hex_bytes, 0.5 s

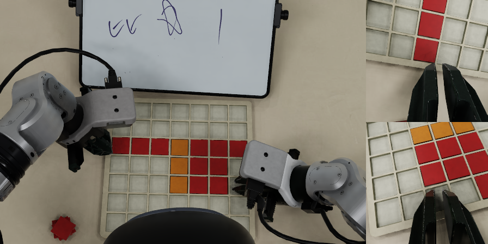R 97 850 261, -69 70 19, 26 -1 97, 8. L -95 828 311, 41 91 -3, 16 -11 -98, 7. Camera 864, 2 92 39, 100 -2 0

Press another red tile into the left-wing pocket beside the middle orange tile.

800800800800800800E696749C175FA269294A79DA
